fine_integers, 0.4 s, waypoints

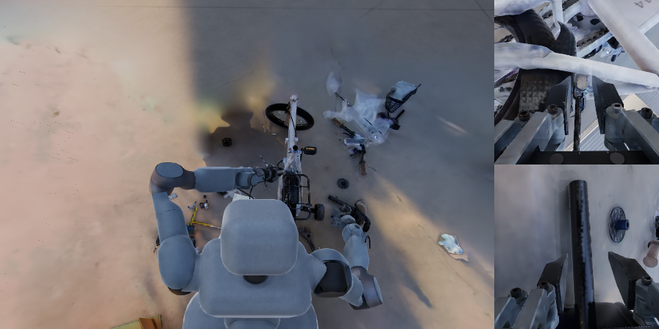R 481 -541 68, 76 -16 -63, 59 -26 77, 39. L 566 -163 331, 46 -66 -59, 77 -5 64, 19. Camera -134 27 1565, 51 0 -86, 0 -100 1
48146,-54054,6769,19448,13754,7747,3868,56640,-16336,33081,17890,12929,-263,1914

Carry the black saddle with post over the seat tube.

48362,-53742,6249,19485,13783,7765,3832,56642,-16349,33098,17906,12946,-290,1929
